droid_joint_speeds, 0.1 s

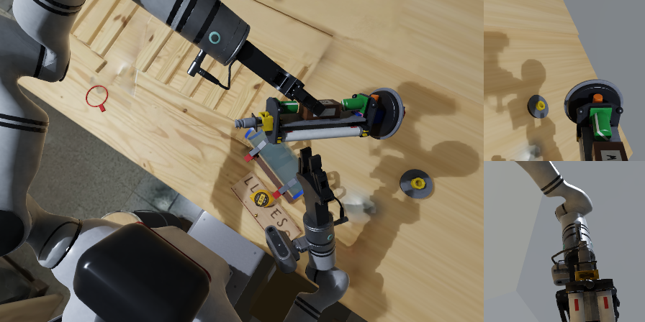R joints -8 124 -95 -86 -24 -70 -29, 337 -112 358, 50 53 69, -33 -62 71, 24. L joints -84 -69 100 62 67 80 -212, 398 -64 411, 12 -80 -58, -40 -58 71, 30. Camera 228 -95 763, 11 19 -97, 54 -84 -10

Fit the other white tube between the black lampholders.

[0.02, 0.03, -0.01, 0.00, 0.00, 0.01, -0.01, 0.62, 0.01, 0.21, -0.15, 0.05, -0.03, 0.24, 0.59, 1.00]
